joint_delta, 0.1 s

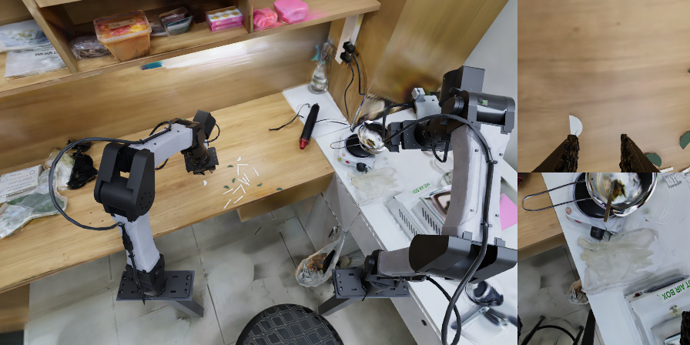R joints -14 78 100 -85 -5 -13, 276 -361 308, 45 -1 -89, -1 -100 1, 94. L joints -18 109 78 -51 0 -33, 362 189 55, 13 -5 -99, 23 -97 8, 27. Camera -162 17 857, 54 -1 -84, -1 -100 0

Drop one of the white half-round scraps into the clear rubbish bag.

L505529495487498500501
